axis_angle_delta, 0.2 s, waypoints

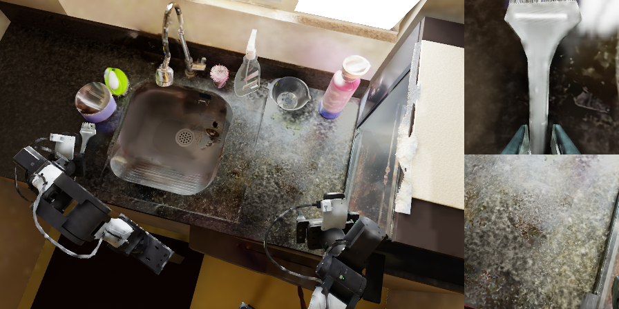R 323 -158 245, 54 45 -71, 64 -77 0, 97. L 107 551 47, 55 32 -77, 50 -87 0, 16. Camera 79 -62 1118, 27 19 -94, 56 -83 0

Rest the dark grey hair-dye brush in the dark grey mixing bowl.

right position: 0.0 0.0 0.0; rotation: -0.64 0.58 -0.50 0.1; gripper: 9.8
left position: 0.2 -0.1 0.0; rotation: 0.27 -0.12 -0.95 0.5; gripper: 0.0
